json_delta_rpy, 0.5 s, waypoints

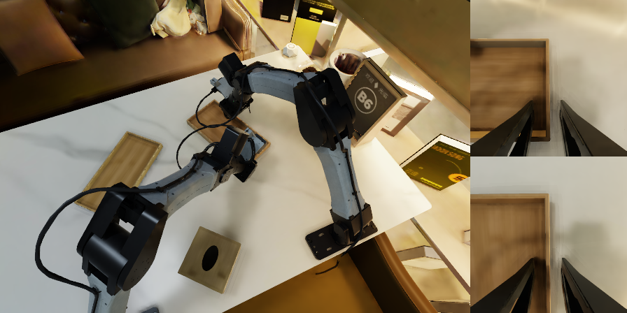R 509 -184 21, 33 14 -93, 39 -92 0, 37. L 301 -160 23, 24 -58 -78, -92 -39 0, 37. Camera -10 19 710, 44 -19 -88, -39 -92 0

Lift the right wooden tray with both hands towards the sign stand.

{"right": {"position": {"x": -0.5, "y": 0.0, "z": -0.5}, "rotation": {"roll": 0.2, "pitch": 0.0, "yaw": -1.1}, "grip": 0.32}, "left": {"position": {"x": 0.4, "y": 0.5, "z": -1.0}, "rotation": {"roll": 0.4, "pitch": -0.1, "yaw": 0.3}, "grip": 0.32}}
